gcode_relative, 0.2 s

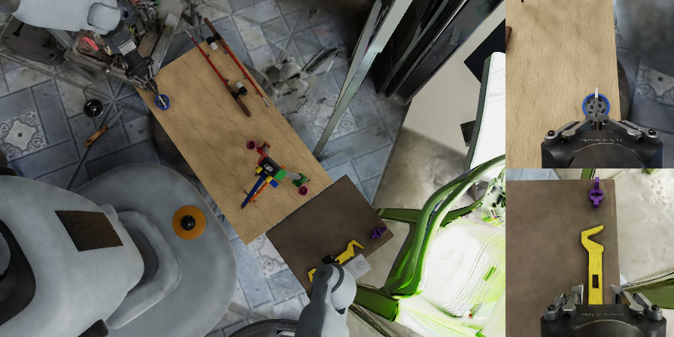R 465 -344 205, 25 0 -97, -1 -100 0, 38. L 330 403 214, 2 -50 -87, -100 -3 -1, 4. Camera 279 -181 1424, 13 17 -98, 81 -58 0

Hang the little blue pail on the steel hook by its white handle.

T1 G91 G1 X0.0 Y0.0 Z0.0 A0.0 B0.0 C0.0 S40.3
T2 G91 G1 X0.2 Y-0.7 Z0.4 A0.0 B-0.1 C-0.4 S0.0
